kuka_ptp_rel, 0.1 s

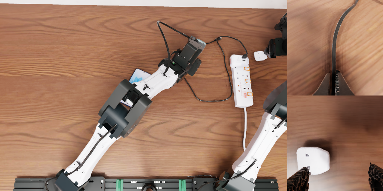R joints -28 154 150 -70 -11 -32, 514 -498 60, 32 4 -95, 8 -100 -1, 61. L joints -43 147 112 -9 -5 -5, 499 -170 18, 60 -40 -69, -56 -83 -1, 3. Camera 29 37 898, 33 -2 -94, 1 -100 2

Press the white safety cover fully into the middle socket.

R: PTP_REL {A1 0.00, A2 -0.05, A3 -0.07, A4 0.04, A5 0.00, A6 0.00}
R: GRIP(60.3)
L: GRIP(0.0)
